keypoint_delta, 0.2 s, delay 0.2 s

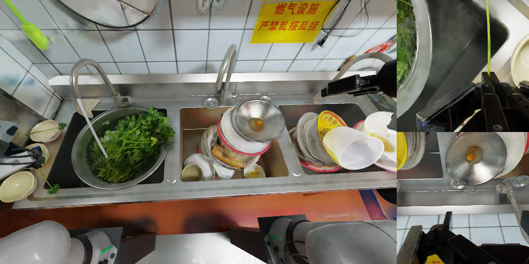R 384 303 302, -5 86 51, -100 -1 -7, 88. L -611 618 193, -8 100 2, -77 -5 -64, 5. Camera 937, 3 87 50, 100 -3 0

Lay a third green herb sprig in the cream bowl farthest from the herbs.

L496500497503500503496500497
